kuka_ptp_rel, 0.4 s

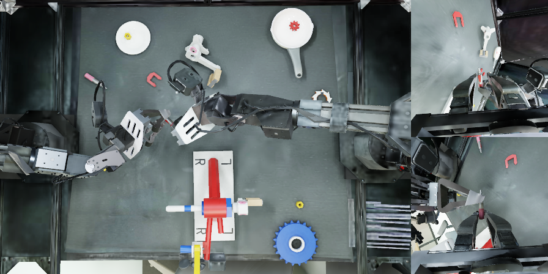R joints -10 15 10 23 25 27, 46 75 129, -6 66 -75, 58 -59 -57, 12. L joints -12 -10 49 75 43 153, 68 105 130, 56 -57 -59, 47 -37 80, 25. Camera -21 -3 832, 6 1 -100, 0 -100 -1

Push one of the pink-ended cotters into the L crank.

R: PTP_REL {A1 0.21, A2 -0.05, A3 0.17, A4 -0.21, A5 -0.22, A6 0.33}
R: GRIP(0.0)
L: PTP_REL {A1 -5.68, A2 -6.02, A3 0.71, A4 -6.63, A5 5.65, A6 4.84}
L: GRIP(25.5)
